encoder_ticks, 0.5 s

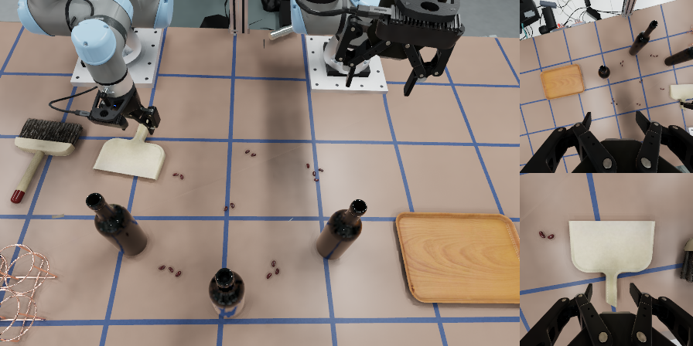R joints 88 -94 146 -141 -90 7, 310 -251 42, -4 1 -100, -18 -98 0, 75. L joints -89 -86 -86 -90 90 13, 498 250 414, 11 0 -99, -21 -98 -3, 87. Camera 872 47 801, -49 4 -87, 1 100 4
3044,978,3704,447,1022,2131,75,1035,1070,1065,1024,3070,2191,87

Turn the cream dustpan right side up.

3034,1024,3729,367,1028,2118,45,1035,1070,1065,1024,3070,2191,87
